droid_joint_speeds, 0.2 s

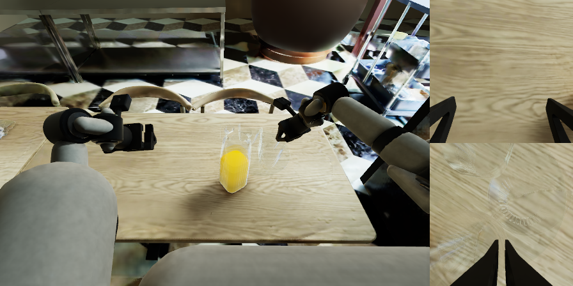R joints -32 29 -28 -85 28 64 -24, 597 -162 113, 29 33 -90, 54 -83 -13, 6. L joints 8 23 25 -136 60 89 19, 490 282 202, 61 -13 -78, -2 -99 14, 89. Torso joints 658. Base. Camera 64 60 638, 70 1 -72, 1 -100 0

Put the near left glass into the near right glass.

[0.00, 0.00, -0.01, 0.01, -0.01, -0.02, -0.01, 0.60, 0.00, 0.00, 0.00, 0.00, 0.00, 0.00, 0.00, 0.01, 0.000, 0.000, 0.000, 0.00]
